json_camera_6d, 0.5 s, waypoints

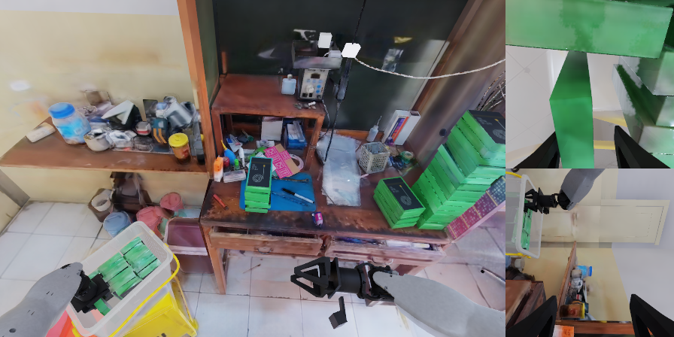R 111 265 621, -100 -8 5, 1 -68 -73, 60. L -541 466 884, -2 69 73, 63 -55 54, 43. Base. Camera 803, 1 -68 -73
{"right": {"position": [0.111, 0.265, 0.621], "rotation": [-0.092, 0.730, -0.677, 0.013, -0.679, -0.734], "gripper": 0.060}, "left": {"position": [-0.541, 0.466, 0.884], "rotation": [-0.773, -0.472, 0.424, 0.634, -0.554, 0.540], "gripper": 0.043}, "base": [0.000, 0.000, 0.000]}

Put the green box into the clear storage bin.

{"right": {"position": [0.111, 0.265, 0.621], "rotation": [-0.091, 0.729, -0.678, 0.012, -0.680, -0.733], "gripper": 0.060}, "left": {"position": [-0.541, 0.410, 0.824], "rotation": [-0.774, -0.469, 0.424, 0.632, -0.556, 0.539], "gripper": 0.044}, "base": [0.000, 0.000, 0.000]}
